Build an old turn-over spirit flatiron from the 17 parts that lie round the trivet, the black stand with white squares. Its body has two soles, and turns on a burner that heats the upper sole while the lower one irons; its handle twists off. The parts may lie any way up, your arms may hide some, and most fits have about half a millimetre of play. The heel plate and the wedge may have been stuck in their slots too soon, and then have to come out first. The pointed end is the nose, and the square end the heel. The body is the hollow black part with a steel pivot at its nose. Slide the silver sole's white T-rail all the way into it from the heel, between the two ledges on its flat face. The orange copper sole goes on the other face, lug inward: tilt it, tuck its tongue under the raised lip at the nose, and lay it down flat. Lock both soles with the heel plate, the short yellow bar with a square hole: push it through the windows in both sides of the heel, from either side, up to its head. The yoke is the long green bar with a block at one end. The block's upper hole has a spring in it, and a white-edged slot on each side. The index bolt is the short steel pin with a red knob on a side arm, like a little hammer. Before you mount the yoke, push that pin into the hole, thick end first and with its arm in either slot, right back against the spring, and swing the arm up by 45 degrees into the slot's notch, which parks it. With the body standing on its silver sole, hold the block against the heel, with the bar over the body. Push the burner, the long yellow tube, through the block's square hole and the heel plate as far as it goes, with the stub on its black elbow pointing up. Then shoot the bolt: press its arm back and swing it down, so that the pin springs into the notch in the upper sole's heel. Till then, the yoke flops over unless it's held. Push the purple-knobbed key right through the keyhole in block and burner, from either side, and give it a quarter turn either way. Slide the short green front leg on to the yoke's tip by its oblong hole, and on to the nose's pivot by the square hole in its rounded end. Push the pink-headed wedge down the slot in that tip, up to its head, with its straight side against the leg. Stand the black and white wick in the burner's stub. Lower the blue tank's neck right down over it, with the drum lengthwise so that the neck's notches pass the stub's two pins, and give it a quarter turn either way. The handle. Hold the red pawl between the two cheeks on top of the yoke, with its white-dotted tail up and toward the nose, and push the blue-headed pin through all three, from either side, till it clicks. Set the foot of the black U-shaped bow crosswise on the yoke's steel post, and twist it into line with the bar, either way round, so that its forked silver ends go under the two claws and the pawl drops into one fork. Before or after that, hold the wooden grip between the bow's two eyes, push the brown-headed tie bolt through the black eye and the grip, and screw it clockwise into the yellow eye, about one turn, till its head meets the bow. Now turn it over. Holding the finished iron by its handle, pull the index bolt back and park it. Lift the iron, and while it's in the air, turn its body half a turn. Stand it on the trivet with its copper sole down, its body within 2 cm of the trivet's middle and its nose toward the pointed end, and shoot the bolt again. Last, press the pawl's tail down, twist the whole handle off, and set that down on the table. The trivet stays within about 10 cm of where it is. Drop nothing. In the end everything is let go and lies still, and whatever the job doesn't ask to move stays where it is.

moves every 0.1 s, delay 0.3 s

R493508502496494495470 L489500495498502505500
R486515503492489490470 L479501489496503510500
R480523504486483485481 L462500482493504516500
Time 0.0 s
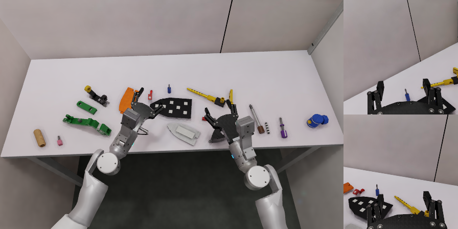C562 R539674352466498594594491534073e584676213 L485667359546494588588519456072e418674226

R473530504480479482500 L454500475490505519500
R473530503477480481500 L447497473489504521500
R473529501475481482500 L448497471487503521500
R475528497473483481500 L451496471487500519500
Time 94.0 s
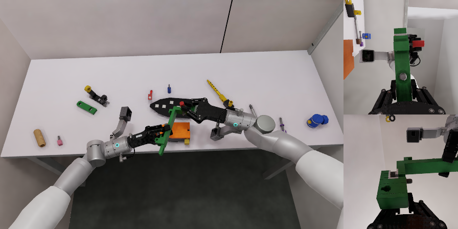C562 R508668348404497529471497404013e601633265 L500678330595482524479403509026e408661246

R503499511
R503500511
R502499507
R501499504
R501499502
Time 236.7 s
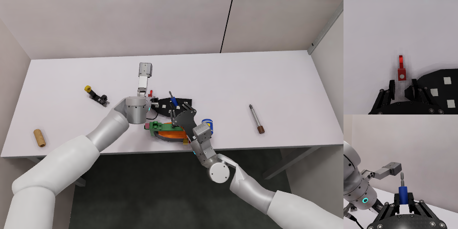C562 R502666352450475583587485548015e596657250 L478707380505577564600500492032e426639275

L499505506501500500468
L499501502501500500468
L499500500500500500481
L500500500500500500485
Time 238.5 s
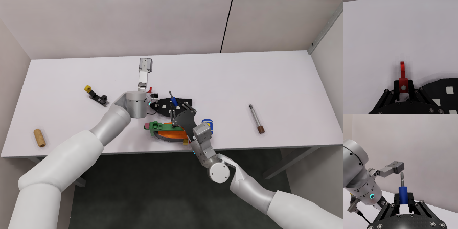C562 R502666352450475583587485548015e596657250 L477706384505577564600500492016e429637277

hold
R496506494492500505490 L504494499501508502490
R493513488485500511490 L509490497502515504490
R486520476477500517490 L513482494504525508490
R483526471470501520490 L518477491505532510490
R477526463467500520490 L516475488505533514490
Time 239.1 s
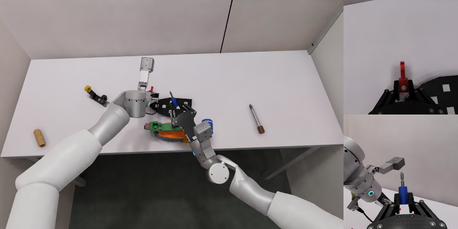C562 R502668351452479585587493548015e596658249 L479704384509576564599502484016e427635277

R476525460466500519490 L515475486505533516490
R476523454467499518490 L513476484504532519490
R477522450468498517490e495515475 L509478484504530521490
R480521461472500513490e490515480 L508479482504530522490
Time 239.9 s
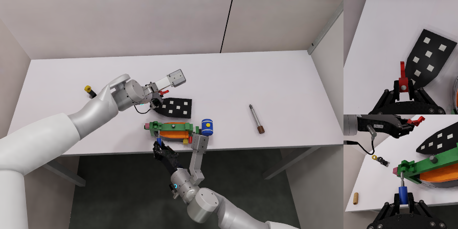C562 R487691322452536580573567514015e592667236 L491688371527580553538542417016e419610280

R499499502 L487478450479508503490
L483490457480502501490
L484498466483500500490
L487508477489500500490
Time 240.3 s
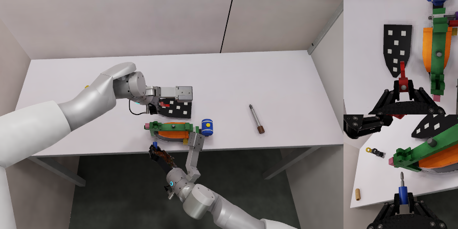C562 R484694321450544575570571504015e589669237 L490679352524593529501529404016e419596279

L491511491495500500490
L496508495
L498504498
hold
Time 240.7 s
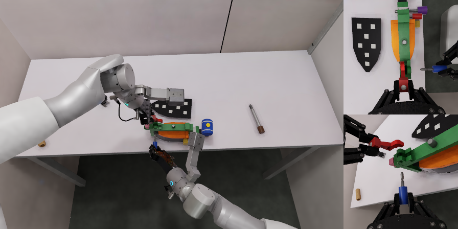C562 R484694321450544575570571505015e589669237 L484679340524597509500509400016e416592277

hold
L499505500
L498508501
L498507500
L499503501
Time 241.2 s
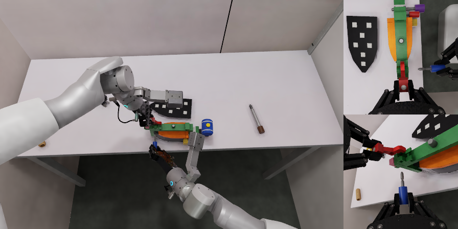C562 R484694321450544575570571505015e589669237 L484681339524597507500508400016e416593277

hold
hold
hold
hold
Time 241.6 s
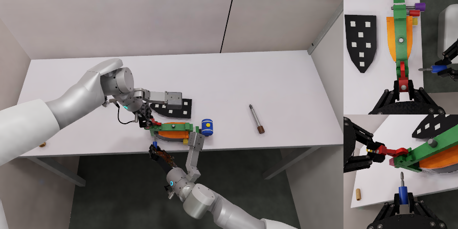C562 R484694321450544575570571505015e589669237 L483683339524597507500507400016e416594278

L500502500
L500504500
L500505500
L500505500
L500502500
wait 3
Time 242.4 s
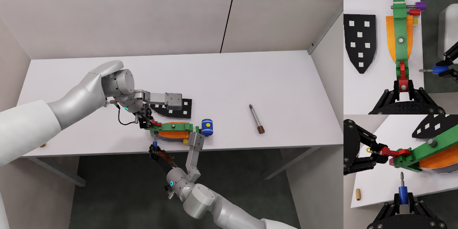C562 R484694321450544575570571505015e589669237 L483684339524597507500507400016e416595278

L500504500
L500509501
L500508500
L500503500
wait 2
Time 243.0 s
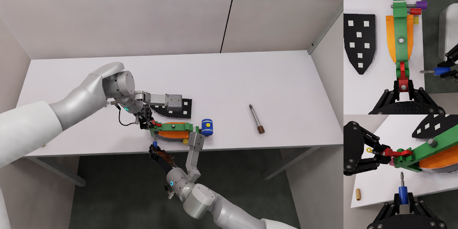C562 R484694321450544575570571505015e589669237 L483686339524597507500507400015e416595278

R500500505
R500499510500499501490
R501498513
R501498512501500501490
R501499507
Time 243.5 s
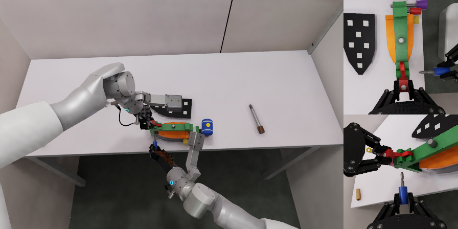C562 R484694322450544574570572505015e589669237 L483687339524597507500507400015e416596278

R500500503
R500500504
R500500507
R499499508
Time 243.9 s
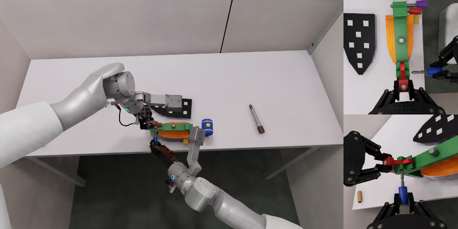C562 R484693325449543574569572505015e589668239 L483687339524597507500507400015e416596278

R499498508
R499498508
R500499508
R500499505
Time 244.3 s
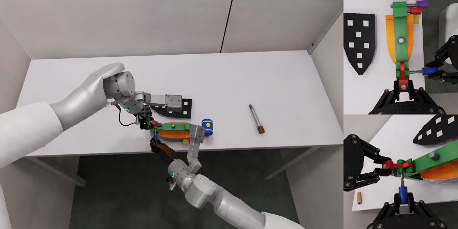C562 R484693328449543574569572505015e589668240 L483687339524597507500507400015e416596278

R500499502
hold
hold
R500499507
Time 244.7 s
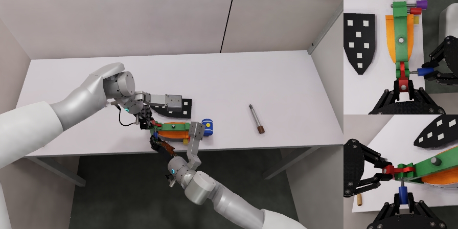C562 R484693330449543574569572506015e588668241 L483687339524597507500507400015e416596278

R500499513500501501490
R500499513
R500499510500501501490
R500499505
R500500502
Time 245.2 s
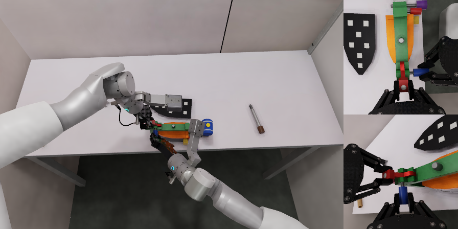C562 R484693332449543574568573505015e587668242 L483687339524597507500508400015e416596278

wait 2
R500500501500500500514 L500500499501499500514
R500500501500500500511 L500500499501499500511
R500500501500500500508 L500500499500500500509
R500498500
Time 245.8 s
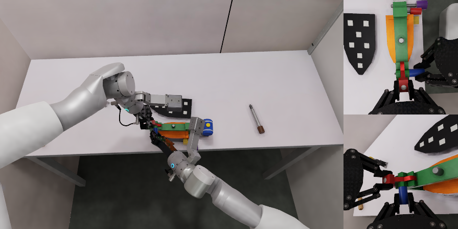C562 R484693334449542575568573505016e586668242 L483687339524597508500508400016e416596278

R500498500
R499498500
R499498500
R499498500
R505493492 L497489499
R511488484 L494477498
R512490483 L483475505500495497500
R509494486 L474480510499490493500
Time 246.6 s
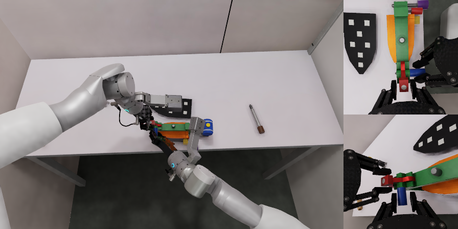C562 R484693334449543575568573504024e587668242 L483686339524597508500508400025e415595278

R505497492 L461494519500483488500
R502499497 L453502526501477485500
L446514528501474484500
L447518530503474484500
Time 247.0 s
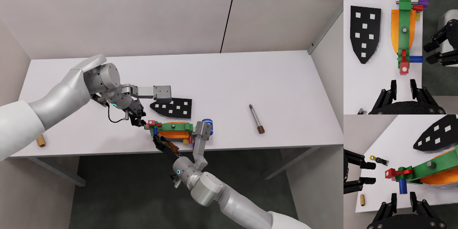C562 R488689328449542575568574505024e592667239 L476679341530595509510506401026e408594274

L446522530505474486500
L447523530506474487500e478534478
L449524528506475489500e483532481
L451525526507475490500
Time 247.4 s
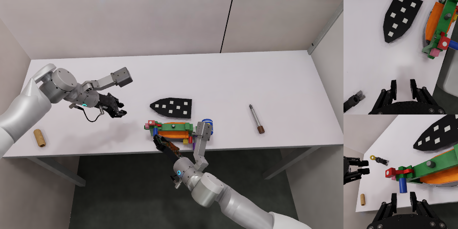C562 R488689328449542575568574505024e592666239 L456683353545585526545503411026e395604265

L458521521506479493500
L463519516504482496500
L474512513504487497500
L481509509503491498500
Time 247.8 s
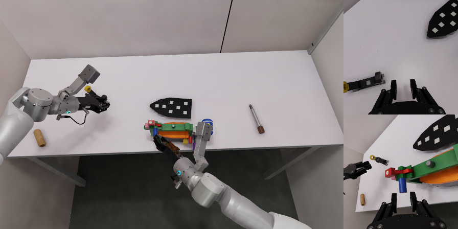C562 R488689328449542575568574505024e592666239 L436692365545574550574501432026e389615259

L489504505501495500500
L495501502
L498499501
L498498501
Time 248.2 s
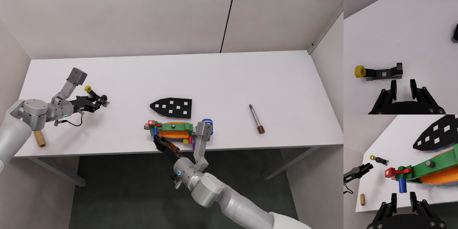C562 R488689328449542575568574505024e592666239 L427697370539570560584501445026e388619257

L498498501
L498498501
L498498502
L498498502
L498499501
L498499501
L499499501
L499499501
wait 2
L502505507
L506511512
L508515512
L507516512
L505513510
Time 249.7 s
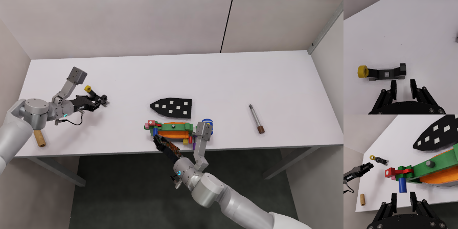C562 R488689328449542575568574505024e592666239 L427698372538570561584502446026e389620258

L504511507
L501507504499500500474
L500504501499500500474
L499502500500500500486
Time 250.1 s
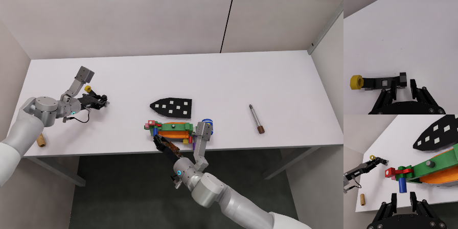C562 R488689328449542575568574505024e592666239 L430703377538570561584501446026e394623263

L499501499500500500489
L499502499500500500489
L499502499500500500489
hold
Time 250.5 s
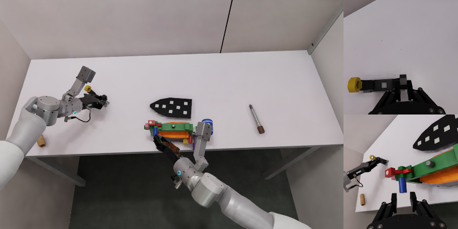C562 R488689328449542575568574505024e592666239 L431704377538570560584501446012e396624264

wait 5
L499492499
L499482499
L501478502
L503478504
L502486503
L501491504
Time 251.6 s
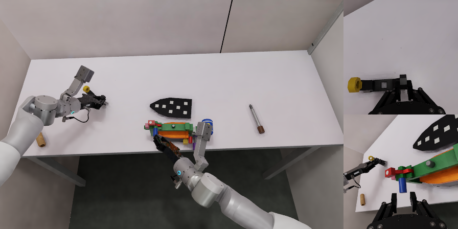C562 R488689328449542575568574505024e592666239 L430701376538571560584501446012e394622263

L502495503
L501495503
L502495503
L502495503
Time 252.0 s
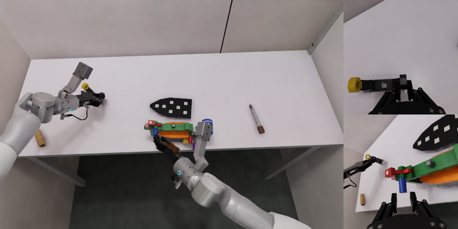C562 R488689328449542575568574505024e592666239 L430698376538571560584501446012e393621263

L502495503
L502495503
L502495503
L501496502
L500498501
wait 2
R512501498500500499532 L512493496501504499490
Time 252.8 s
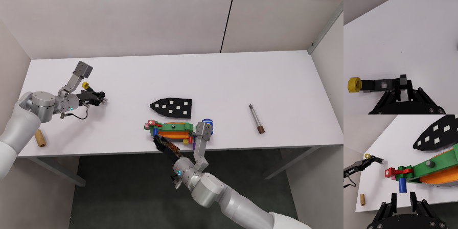C562 R488689328449542575568574505024e592666238 L431697377538570560584501446012e393620263

R525503497499501497532 L524487492502508498490
R542504496498502494520 L541480486503514498490
R552503495498502492500 L550477481504518498490
R559502496499502490500 L555474478505520497490
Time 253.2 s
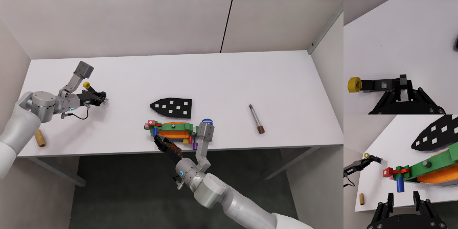C562 R492690327449543575568573504044e595665237 L434696376541569559582501443012e393620262

R560502496499502489500 L554474477505519498490
R558501501499502487500e528473483 L555474476506519499490
R556499505500502487500e523475486 L556474474506520499490
R542497514502501491500 L555477471506521500490e502500503
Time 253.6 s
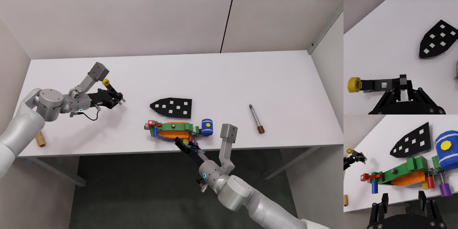C562 R513691325457551574577564500056e608656232 L454686368557565551565502424012e392617262

R530497521504500493500 L554478469507521501490e504501504
R516498522503499497500 L554482464505520500490
R507498519502499500500 L552486460504521502490
R502499511 L543493457500519504490
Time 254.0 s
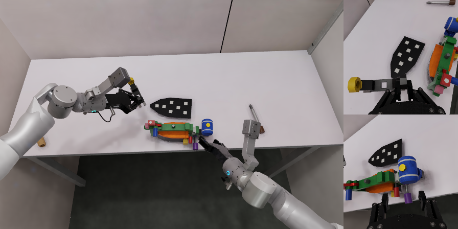C562 R532691327467557575586551499056e617647227 L476677357570561538541510409012e392615263

R501499505 L536499455497517506490
L526506461496514507490
L521508467496511507490
L512512478497507505490
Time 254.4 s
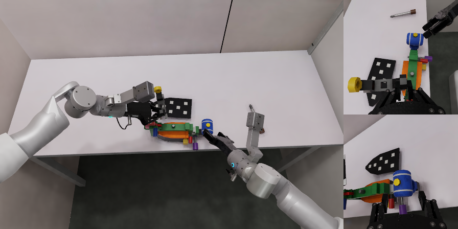C562 R536691333467555576586550501056e617646229 L494672340575563519514513402012e395613266

L508512485499505503490e504506503
L503508493e502507501
L503503496
hold
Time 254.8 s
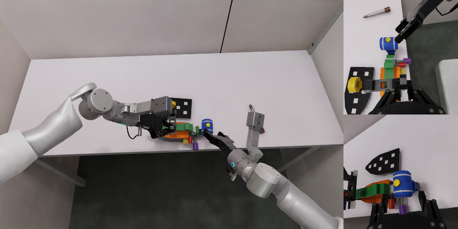C562 R536691333467555576586550501056e617646229 L501676328571570506499509400012e398611269

hold
hold
hold
hold
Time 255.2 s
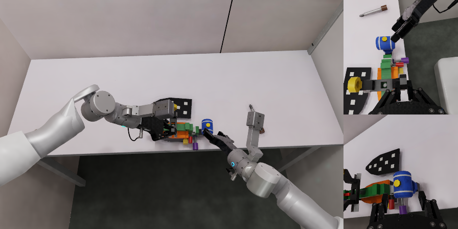C562 R536691333467555576586550501056e616647229 L502677327571570505498509400012e399613269

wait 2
R497505507
R494510514
R493513516
R493513516
R494511513
R495509510
R497505505500500500460
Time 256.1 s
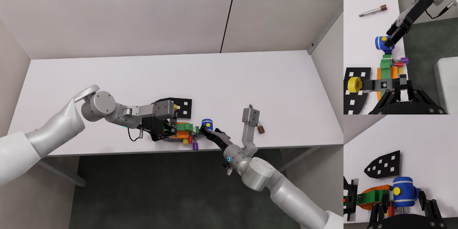C562 R534694339466555576586551502056e613650232 L502678327571570505498509400012e399613269

R499502501500500500460
R500501500500500500460
R500501499500500500461
R500501499500500500461
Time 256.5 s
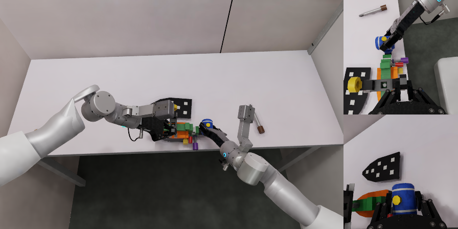C562 R532697343466555576586551501042e610653235 L502678327571570505498509400012e399613269

R500501499500500500461
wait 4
L500502501499499500490
L500505502
L500504502
L500502501
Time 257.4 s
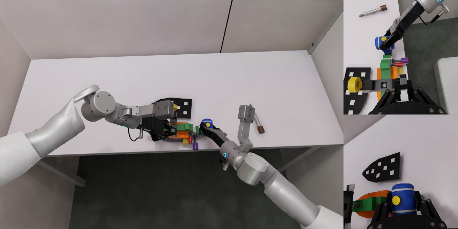C562 R532697343466555577586551501040e610653235 L502678327571570504498508400012e399613269

L500504500
L500507500
L499508500
L499508501
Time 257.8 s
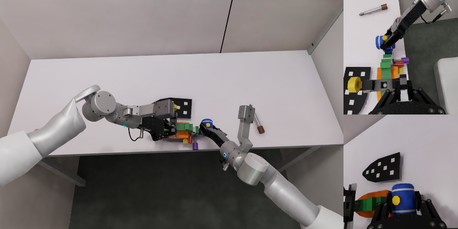C562 R532697343466555577586551501040e610653235 L502679327571570504498508400012e399614269

L500505501
L500502500
hold
hold
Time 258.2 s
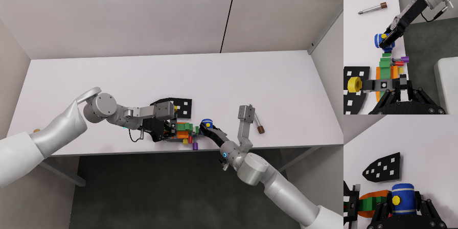C562 R532697343466555577586551501040e610653235 L502681328571570504498508400012e400615269

L500504500
L500507500
L500506500
L499502500
hold
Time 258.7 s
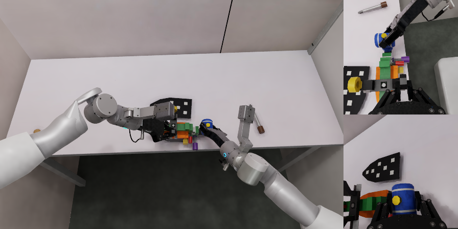C562 R532697343466555577586551501040e610653235 L502682328571570505499508400012e400615269

hold
L502501500500494499490
L504501500500488499490
L506501498499485499490
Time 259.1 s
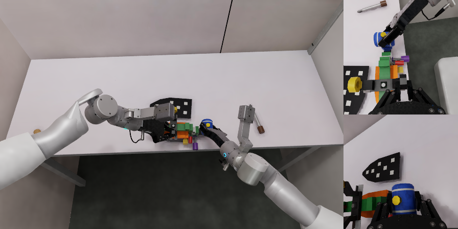C562 R532697343466555577586551501040e610653235 L502683328571570504499508400012e400616269

L506501498500485499490
L506501498500485499490
L506501499500485499490
L506501499500485499490
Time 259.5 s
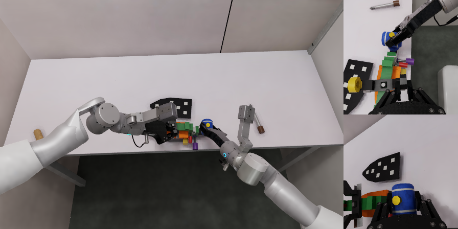C562 R532697343466555577586551501040e610653235 L504683329570569517517508402012e397617267

L506501499499485499490
L506501500499485499490
L506501500500485499490
L506501500500486499490
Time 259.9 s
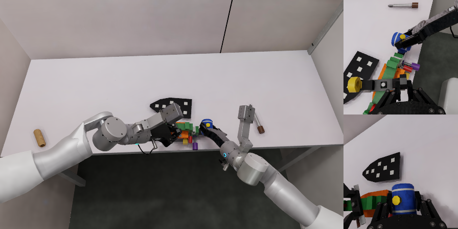C562 R532697343466555577586551501040e610653235 L507683329565568533539507408012e396622265

L506501501500486499490
L506501502500485499490e511523500
L506501501500485499490e514524501
L506501501499485498490
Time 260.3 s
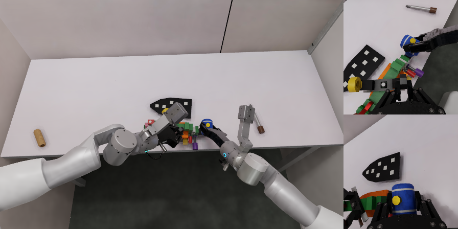C562 R532697343466555577586551502040e610653235 L509683331557567547559507420012e398628265

L506500502499485498490
L505500503500485499490
L505500503500485499490
L505500504500485498490
